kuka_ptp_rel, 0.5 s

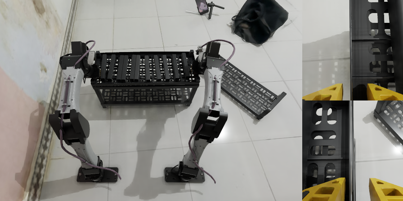R joints -12 112 116 -56 -8 -10, 501 -298 248, 63 2 -78, 2 -100 0, 22. L joints 5 108 114 -65 3 3, 462 254 246, 52 0 -85, 2 -100 1, 22. Camera -117 -35 940, 51 -1 -86, 0 -100 2

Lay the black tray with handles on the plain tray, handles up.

R: PTP_REL {A1 -0.76, A2 4.99, A3 17.76, A4 -13.45, A5 0.67, A6 -0.70}
R: GRIP(22.1)
L: PTP_REL {A1 0.35, A2 5.25, A3 17.82, A4 -12.86, A5 0.28, A6 0.12}
L: GRIP(21.8)
